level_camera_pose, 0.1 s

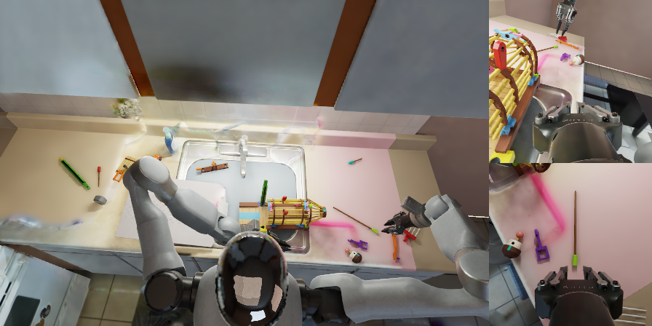R 596 1155 391, -20 97 13, 56 0 83, 31. L 192 1170 311, 84 54 -6, 7 -22 -97, 13. Camera 1228, 1 85 52, 100 -1 0
R649789348480597513556500583031 L548792328584554494507478403013

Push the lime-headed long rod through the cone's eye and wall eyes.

R648794348479597514557501582031 L548792328584554494507478403014
